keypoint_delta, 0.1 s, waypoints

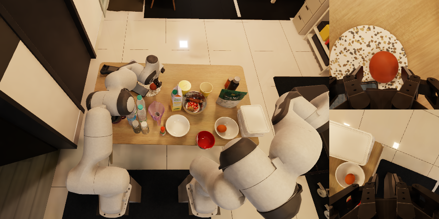R 623 892 340, 1 100 1, 37 0 -93, 26. L -62 1191 824, -1 99 14, 81 9 -58, 66. Camera 1257, 2 89 45, 100 -2 0

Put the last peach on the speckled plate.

R501500500498499505501499497 L564411499495499493513502501
